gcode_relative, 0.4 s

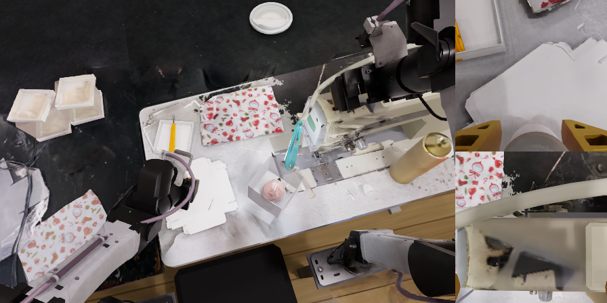R 278 -315 301, 47 0 -88, 1 -100 0, 94. L 292 82 53, 57 -35 -74, -54 -84 -1, 38. Camera 5 -2 780, 41 -5 -91, -25 -97 -5

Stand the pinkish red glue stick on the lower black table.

T2 G91 G1 X0.5 Y-0.7 Z0.2 A-0.1 B-0.3 C0.1 S26.3
